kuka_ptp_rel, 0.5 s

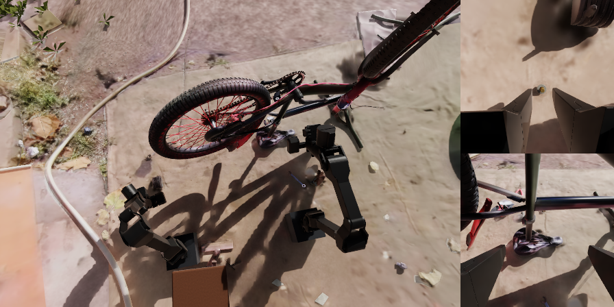R joints 0 70 73 -44 0 -1, 353 -312 387, 76 0 -65, 0 -100 1, 86. L joints 31 108 42 -15 3 19, 260 454 41, 17 4 -98, 19 -98 -1, 21. Camera 20 64 1237, 34 -6 -94, -19 -98 0

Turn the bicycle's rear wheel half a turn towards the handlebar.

L: PTP_REL {A1 0.06, A2 -0.89, A3 0.28, A4 -1.16, A5 0.01, A6 0.05}
L: GRIP(22.3)
